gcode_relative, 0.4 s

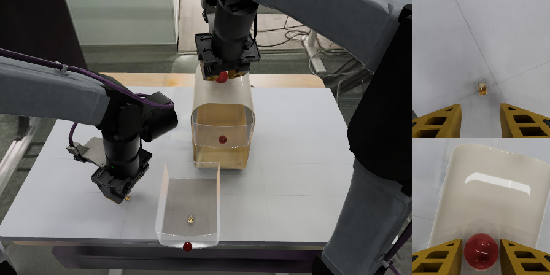R 353 -86 230, 41 8 -91, 21 -98 1, 27. L 205 110 48, 7 18 -98, 91 -42 -1, 28. Camera -127 -63 559, 68 1 -73, 2 -100 0

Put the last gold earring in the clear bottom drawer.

T1 G91 G1 X0.0 Y0.0 Z0.0 A0.0 B0.0 C0.0 S0.0
T2 G91 G1 X1.8 Y4.4 Z-21.2 A0.0 B0.0 C0.0 S29.0
